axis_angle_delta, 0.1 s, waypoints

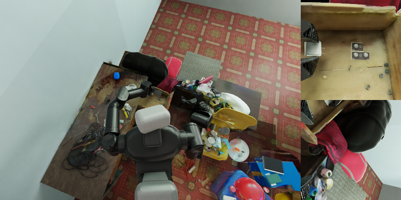R 381 -332 122, 78 23 -58, 29 -96 1, 92. L 500 -30 -122, 11 -15 -98, -85 49 -17, 25. Camera 4 3 1162, 31 -1 -95, -7 -100 -1

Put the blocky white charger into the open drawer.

left position: 0.3 -0.4 -2.7; rotation: -0.15 0.35 0.92 0.6; gripper: 0.0
